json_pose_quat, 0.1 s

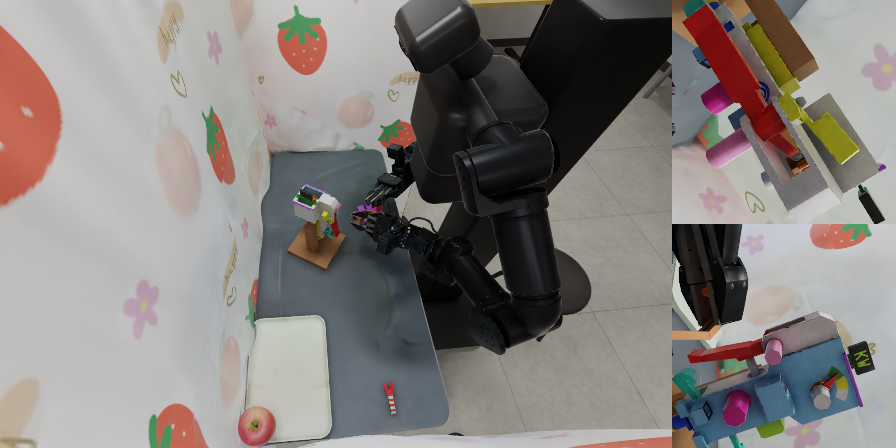R 143 -52 145, 76 64 0, 61 -72 -34, 16. L 205 24 164, 78 -58 -21, -19 -54 82, 16. Camera 323 575 956, -5 -56 -83, -100 10 0
{"right": {"position": [0.143, -0.052, 0.145], "rotation": [0.355, -0.694, -0.124, -0.613], "gripper": 0.016}, "left": {"position": [0.205, 0.024, 0.164], "rotation": [0.458, 0.765, 0.134, 0.433], "gripper": 0.016}}

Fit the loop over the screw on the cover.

{"right": {"position": [0.142, -0.055, 0.144], "rotation": [0.353, -0.697, -0.124, -0.612]}, "left": {"position": [0.206, 0.024, 0.164], "rotation": [0.458, 0.764, 0.135, 0.433], "gripper": 0.000}}
